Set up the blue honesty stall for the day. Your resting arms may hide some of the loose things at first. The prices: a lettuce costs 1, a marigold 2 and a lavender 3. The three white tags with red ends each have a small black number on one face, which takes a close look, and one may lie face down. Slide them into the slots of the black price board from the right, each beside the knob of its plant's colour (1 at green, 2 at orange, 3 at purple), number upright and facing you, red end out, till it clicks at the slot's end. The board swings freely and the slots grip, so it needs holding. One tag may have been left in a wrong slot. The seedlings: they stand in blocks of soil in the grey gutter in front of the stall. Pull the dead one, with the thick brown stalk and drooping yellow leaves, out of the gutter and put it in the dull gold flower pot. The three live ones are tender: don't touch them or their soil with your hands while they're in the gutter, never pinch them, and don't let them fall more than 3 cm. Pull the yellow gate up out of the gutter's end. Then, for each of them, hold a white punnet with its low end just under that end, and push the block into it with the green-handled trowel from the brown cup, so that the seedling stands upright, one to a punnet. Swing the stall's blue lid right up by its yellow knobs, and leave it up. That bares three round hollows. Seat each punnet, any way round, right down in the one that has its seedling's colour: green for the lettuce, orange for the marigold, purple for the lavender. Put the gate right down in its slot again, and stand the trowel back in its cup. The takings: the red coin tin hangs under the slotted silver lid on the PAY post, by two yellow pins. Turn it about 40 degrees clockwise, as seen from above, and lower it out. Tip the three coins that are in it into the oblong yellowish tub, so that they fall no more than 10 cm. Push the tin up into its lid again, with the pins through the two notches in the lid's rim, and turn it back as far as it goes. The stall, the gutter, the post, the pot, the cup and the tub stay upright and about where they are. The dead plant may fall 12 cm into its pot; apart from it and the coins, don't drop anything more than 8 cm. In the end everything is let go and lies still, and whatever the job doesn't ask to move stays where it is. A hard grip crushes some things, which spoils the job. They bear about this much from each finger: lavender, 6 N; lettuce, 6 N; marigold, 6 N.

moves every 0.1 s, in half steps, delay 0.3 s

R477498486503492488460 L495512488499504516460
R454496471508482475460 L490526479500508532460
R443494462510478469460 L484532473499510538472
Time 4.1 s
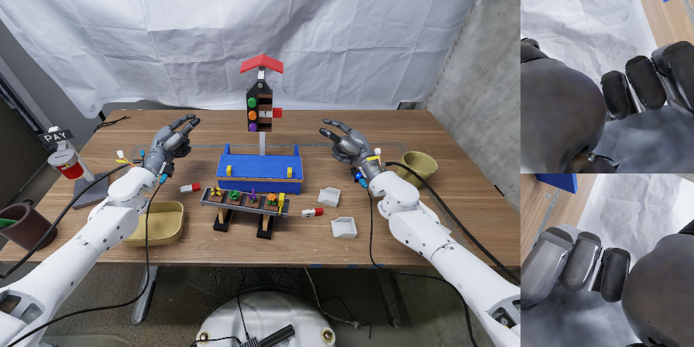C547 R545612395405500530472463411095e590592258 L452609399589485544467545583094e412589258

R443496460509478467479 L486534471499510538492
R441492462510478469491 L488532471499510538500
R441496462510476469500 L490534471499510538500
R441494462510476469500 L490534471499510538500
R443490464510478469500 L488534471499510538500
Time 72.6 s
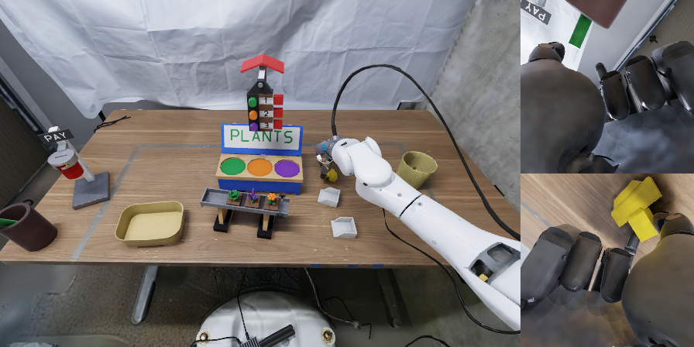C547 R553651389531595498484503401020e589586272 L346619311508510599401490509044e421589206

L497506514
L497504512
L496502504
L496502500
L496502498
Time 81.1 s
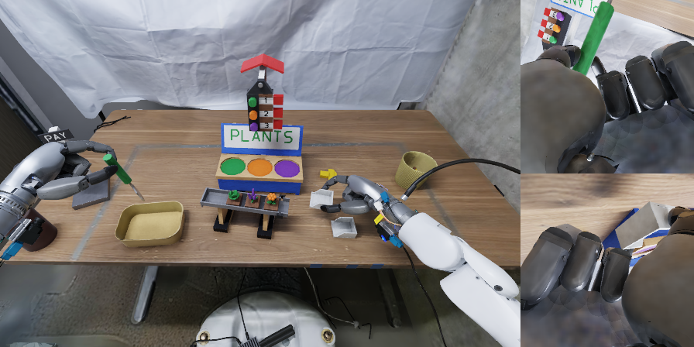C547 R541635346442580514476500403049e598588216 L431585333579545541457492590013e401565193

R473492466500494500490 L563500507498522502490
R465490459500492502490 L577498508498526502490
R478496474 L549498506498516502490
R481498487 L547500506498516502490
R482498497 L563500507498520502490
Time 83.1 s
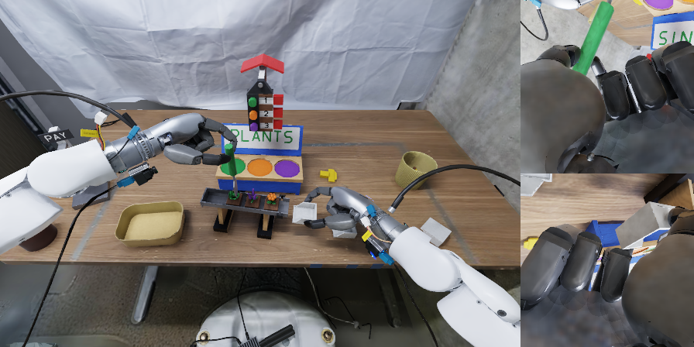C547 R530633335441580510483500401049e598586210 L487584338584552481524498597013e389570239

L525500506500508500490
L524502504498508500490
L526500504500508500490
L522500504500506500490
L518500505500506500490
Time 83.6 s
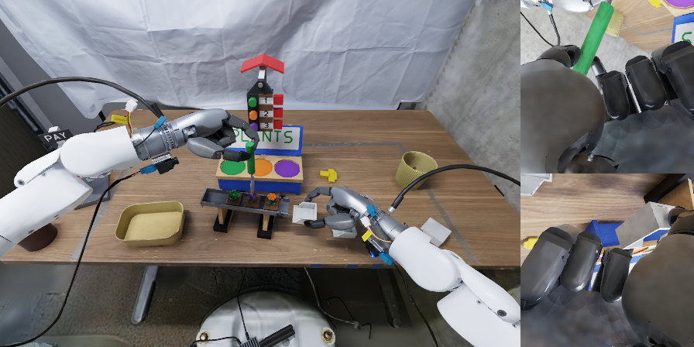C547 R530633335441580510483500401049e598586210 L495584339581552472533499594013e392573249

L516502505500506500490
L512502505
L510506501
L508512501500502500490
L506510502
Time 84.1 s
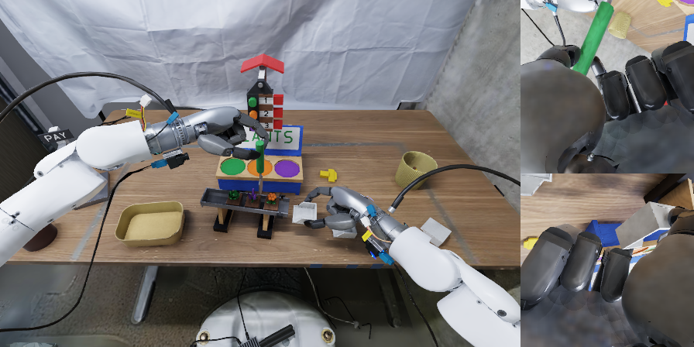C547 R530633335441580510483500401049e598586210 L500583340580552468538499593013e394575253

L502504502
hold
hold
hold
R492498499 L500532498500492502490
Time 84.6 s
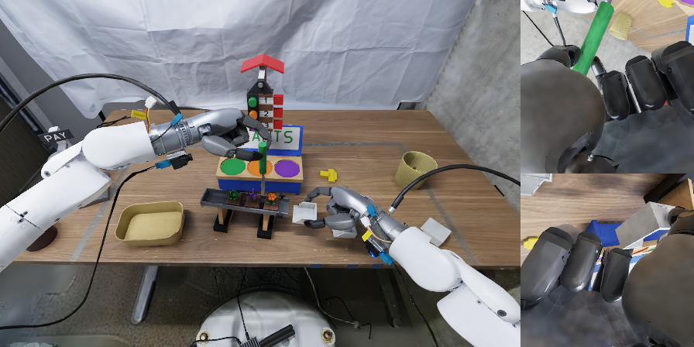C547 R530633335441580510483500401049e598586209 L500585340579552468538499592013e395576253

R486496499500502502490 L498562496498482502490
R486496497 L497558492496486500490
R484500499 L499546492498494500490
R478502502500502502490 L500538498
R482498503 L516530495498500498490
R490492503 L530514494498500494490
R498494502 L546502492497500488490
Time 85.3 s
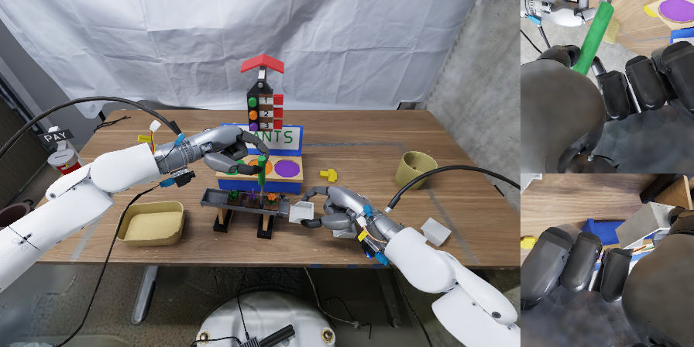C547 R527632335440579511482500402049e596587209 L500596340581553475530499595013e396579249

L552502492497500482490
L544504493497500486490
L534504493
L528500496
L530498494
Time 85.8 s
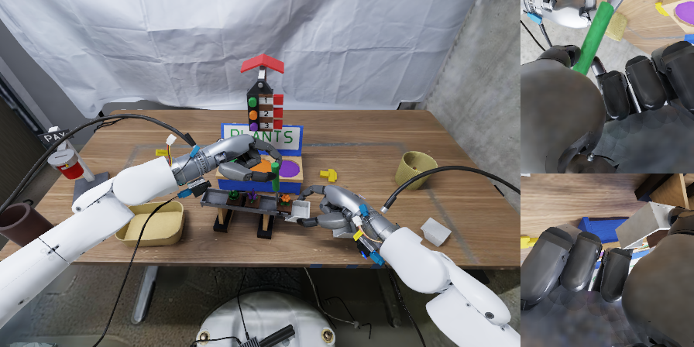C547 R525631335439579511481500402049e595588209 L509598338586544474530498595013e401583249

L532496494
L532496494
L512480497
L492466501
L482458503502500502490
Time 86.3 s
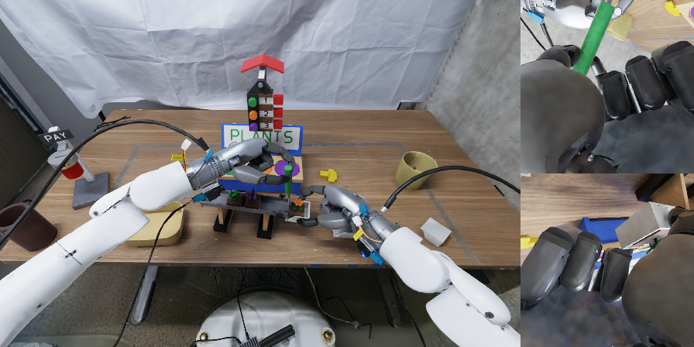C547 R525631335439579511481500402049e595588209 L516598337586544474530498595013e403585249

L484462505502500504490
L490466503500500504490
L492472503
L492476503502498502490
L492480503
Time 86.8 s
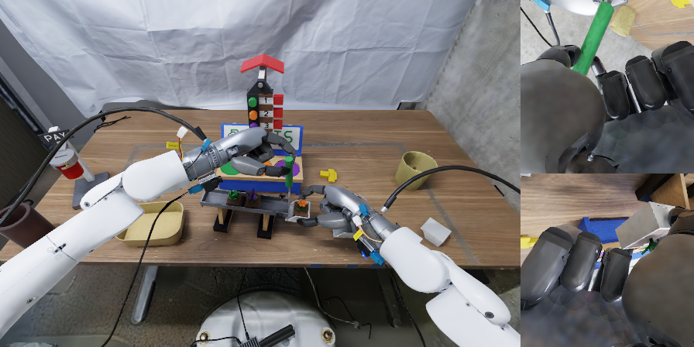C547 R525631335439579511481500402049e595588209 L514591337585545473531499595013e401584250

L494482500500500502490
L494484500
L494484502502500504490
L494486502
L496490502
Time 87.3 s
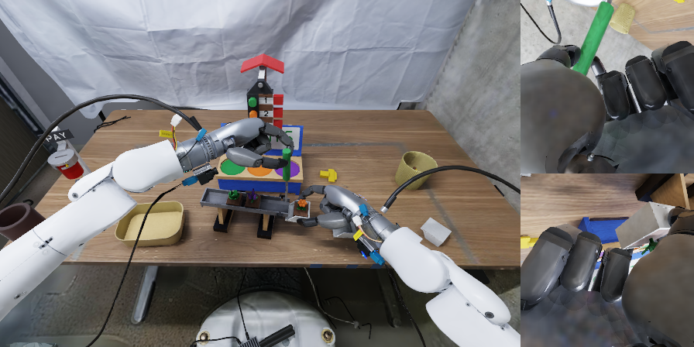C547 R525631335439579511481500402049e595588209 L512586337584547473530499595013e399582250

L498496502
hold
hold
R512500497 L470496506
R522498496500498498490 L441494511500500504490
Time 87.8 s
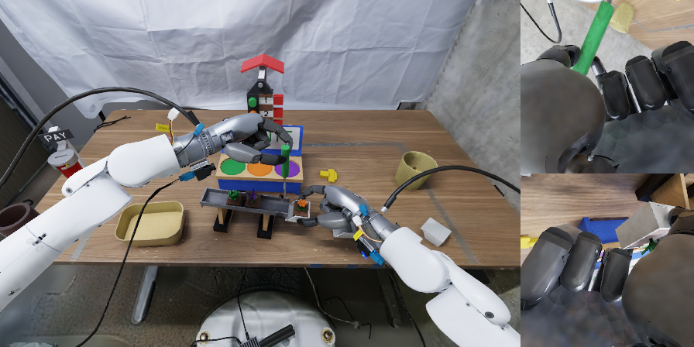C547 R525631335439579511481500402049e596587209 L512584337584548474530498595013e398580250

R526498496 L431498517
R520482496 L431498515500498506490
R513468493 L427500514
R510462495 L431500515500498504490
R492452497500496498490 L447502514
R476442498498494498490 L461502509500500504490
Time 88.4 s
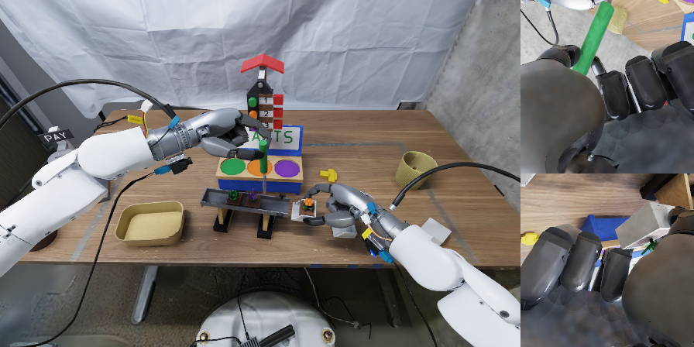C547 R530627335440579511482500402049e598586209 L497583340582550474531499595013e393575249

R476450502 L474502506
R470468526502494502490 L486504503
R461486545500492500490 L494506500
R454486556502490500490 L496510500
R455490562502490500490 L496508502
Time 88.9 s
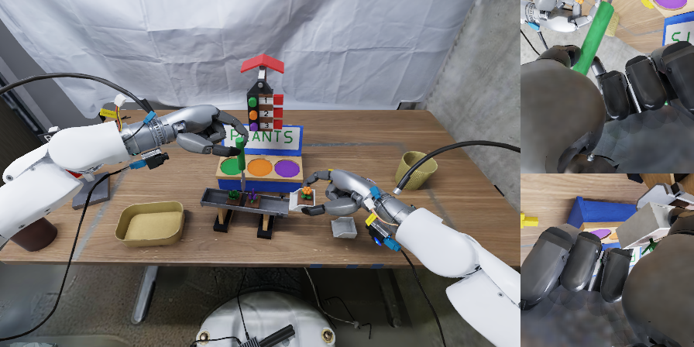C547 R525617336440579508486499401049e598586212 L489583342581552474531500595013e390572248

R457500566500492500490 L500506500
R459502567500492500490
R471500546
R474502548502496500490
R468512555500494500490
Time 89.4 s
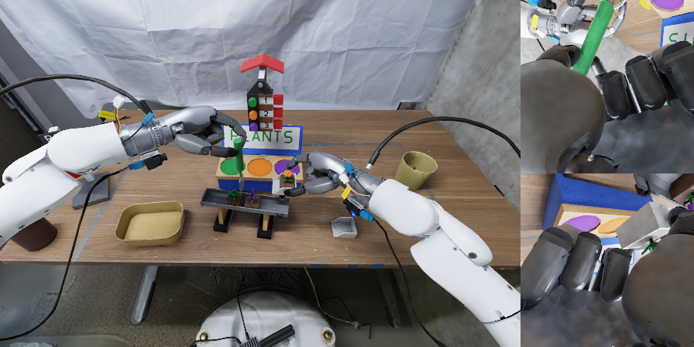C547 R515617350439579503494498400049e596592229 L488584342581552474530500595013e390572248

R463514565500492500490
R475506546
R480512548
R476524556500496500490
R475526560500494500490
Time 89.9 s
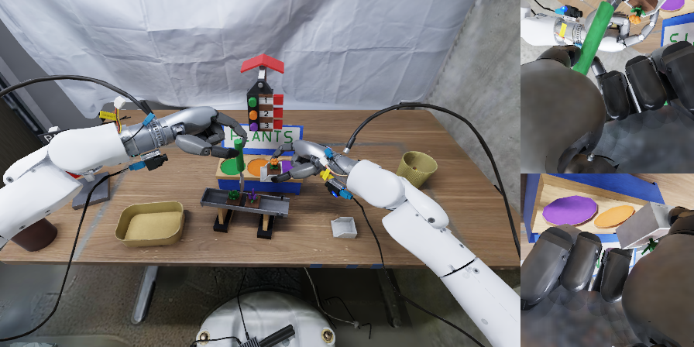C547 R508619362439580500498499400049e591594245 L488584342581552474531500595013e390572248

R483514545
R489514539
R489516533
R490516531500498500490
R490512525
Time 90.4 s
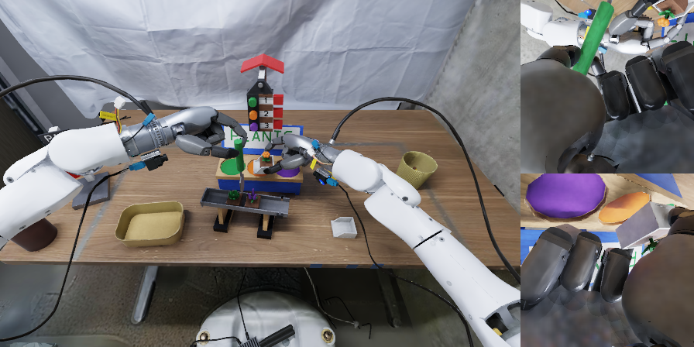C547 R504624373439580499501499400049e587594256 L488584342581552474531500595013e390572248

R494510521
R493508515
R495508514
R497504510
R498508506
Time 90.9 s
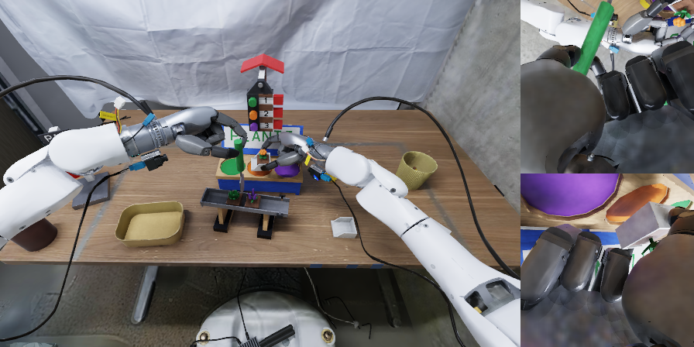C547 R502627379439580498502499400049e584593262 L488584342581552474531500595013e390572248

R498512504
R498514502
R498508502
hold
hold
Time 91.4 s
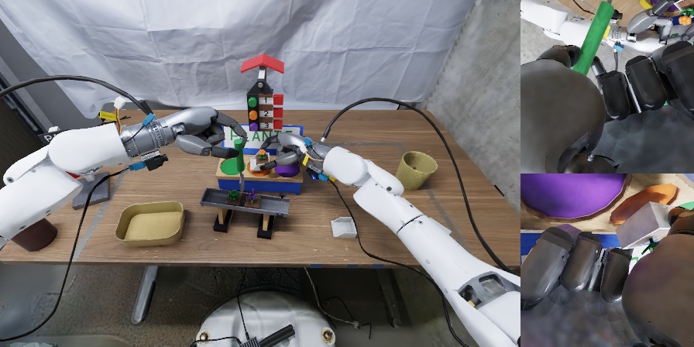C547 R501630380439580498502499400049e583593264 L488584342581552474531500595013e390572248

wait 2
R502504500500498500490
R502506500
R502510500
R502514500
R502516500
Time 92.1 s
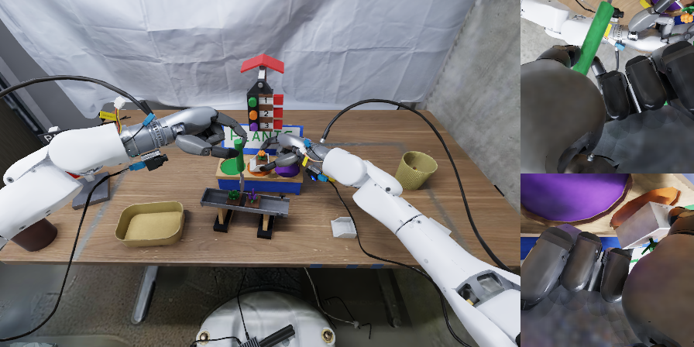C547 R501630381439579497503499400049e582593265 L488584342581552474531500595013e390572248

R502516500
R500508500
hold
hold
hold
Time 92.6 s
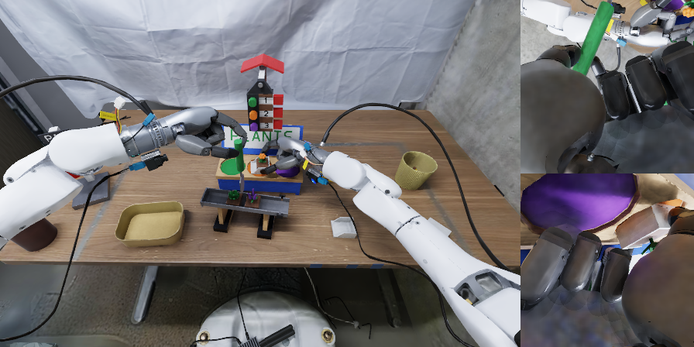C547 R501633381439579498503499400049e582593265 L488584342581552474531500595013e390572248

R500502500500500500524
R500502500500500500524
R500502500500498500516
hold
hold
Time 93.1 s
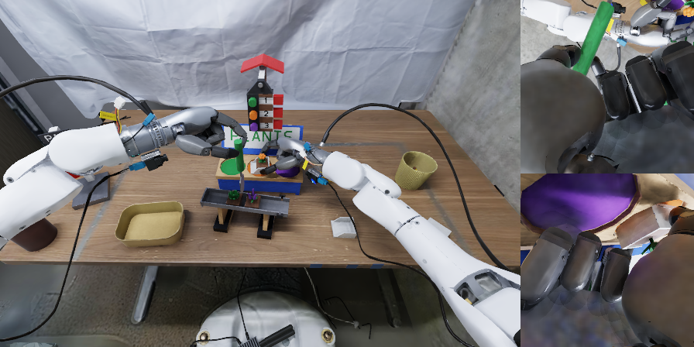C547 R501633381439579498503499400065e582593265 L488584342581552474531500595013e390572248

hold
hold
R530492498
R558482496
R574478500
R569490481500504498500
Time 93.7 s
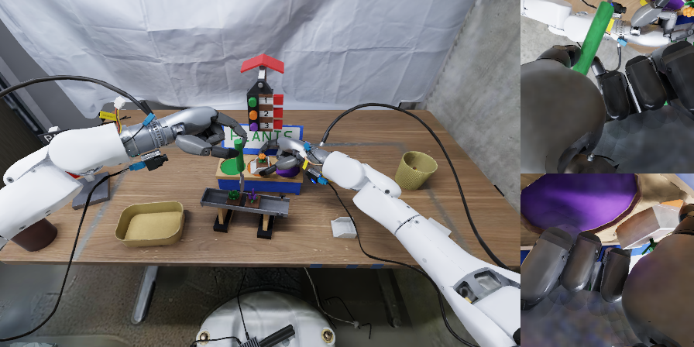C547 R502633380439579496504499400067e584592265 L488584342581552474531500595013e390572248

R563500461
R558510451
R558514449
R558512447500502500500
R556514448
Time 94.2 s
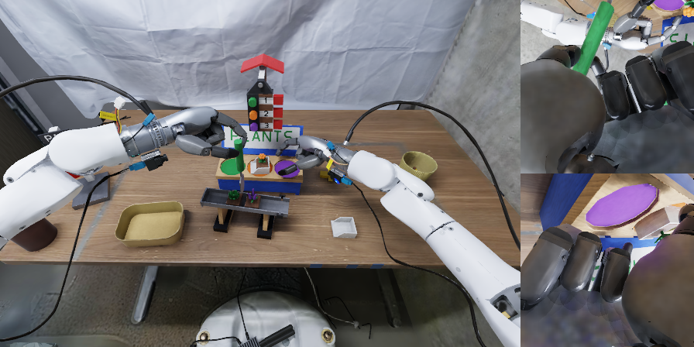C547 R518630375439580498502499400067e592591257 L488584342581552474531500595013e390572248

R556514446500504498500
R556512446
R554512446
R556514446
R558512445500504500500
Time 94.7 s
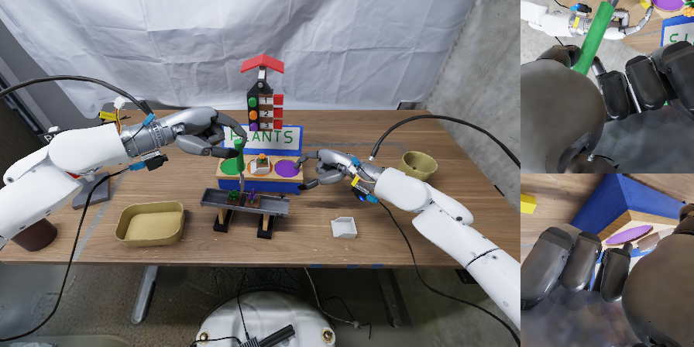C547 R531632363440580499501499400067e600589244 L488584342581552474531500595013e390572248

R556512448
R554514446e530472452
R556514446e531468456
R558514447500502498500
R556518448
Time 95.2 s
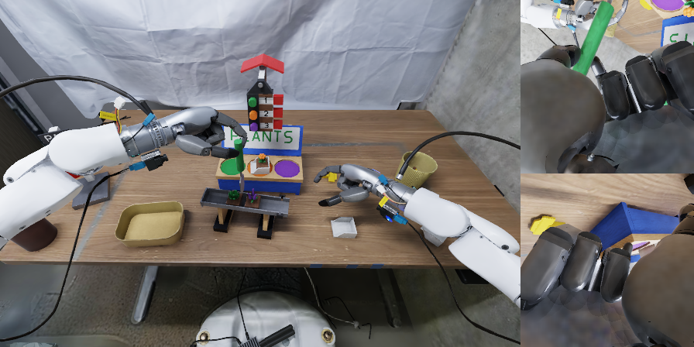C547 R544634350439579500499500400067e607584232 L488584342581552474531500595013e390572248

R550518452498504498500
R545516458
R536512467
R523518480
R513524489
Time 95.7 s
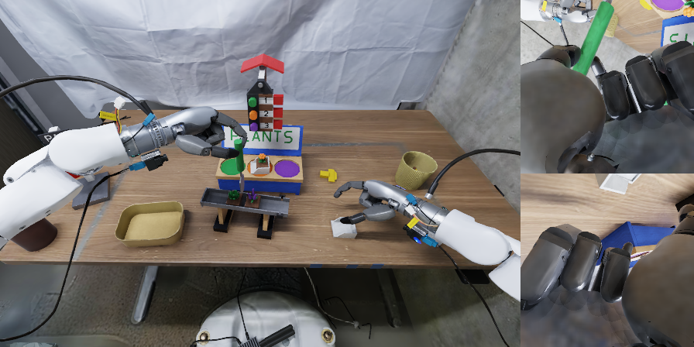C547 R556637339440580501497500400067e611579224 L488584342581552474531500595013e390572248

R508524493
R504518498
R504514500
R504512498
R504514498
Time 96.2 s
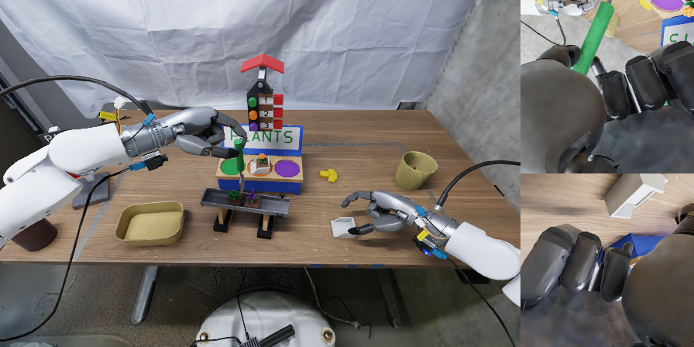C547 R559641336440580501497499400067e612578222 L488584342581552474531500595013e390572248

R502514498
R502508500
hold
hold
hold
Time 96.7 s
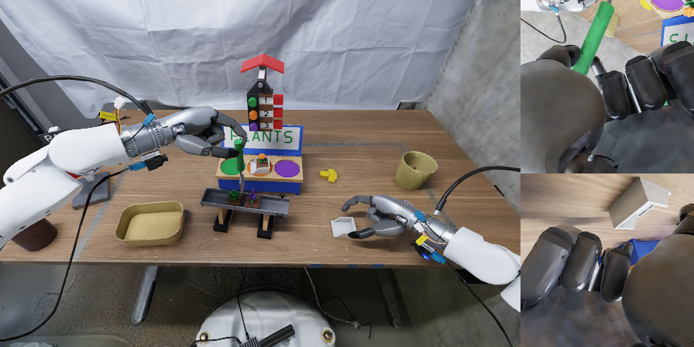C547 R560645335440580501497499400067e611579223 L488584342581552474531500595013e390572248

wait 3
R500514502
R500530504
R500536504
R500532504
R500516502500502500463
R500506502500502500463
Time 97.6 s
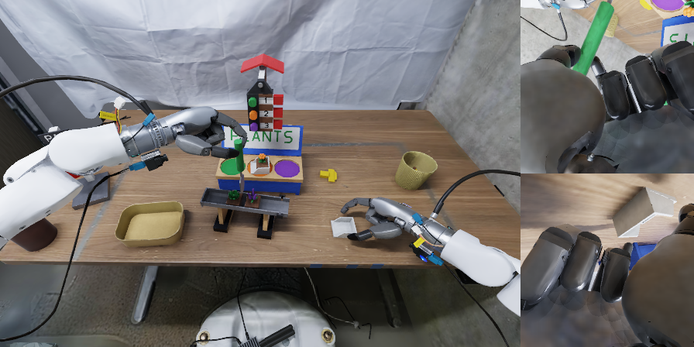C547 R560649336440580501497499400067e610580225 L488584342581552474531500595013e390572248

R500500500500500500485
R500502498500500500485
R500500500500500500485
R498466500
R496430498
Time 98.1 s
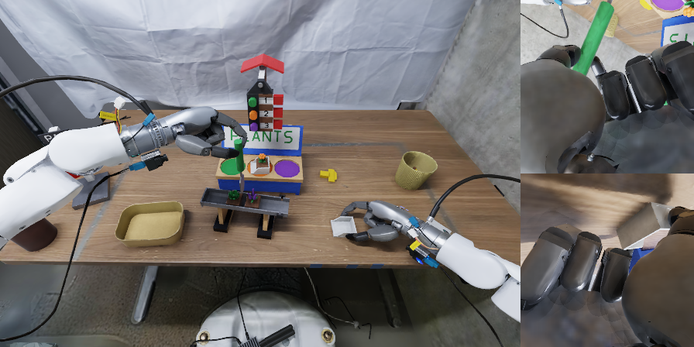C547 R560651336440580502496500400049e609581225 L488584342581552474531500595013e390572248

R482430497502502500490
R467452492500504500490
R445472488498506500490
R431476489500508500490
R431478489500508500490
R433480491500508502490
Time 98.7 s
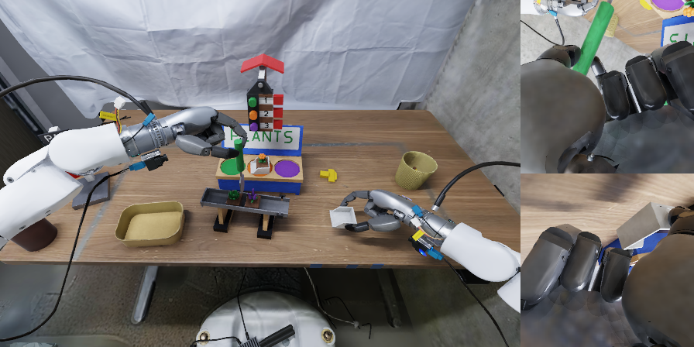C547 R554638336441580504493499400049e610579219 L488584342581552474531500595013e390572248

R439482493500506502490
R445484492500506502490
R455486493
R467490494
R474494498500502502490
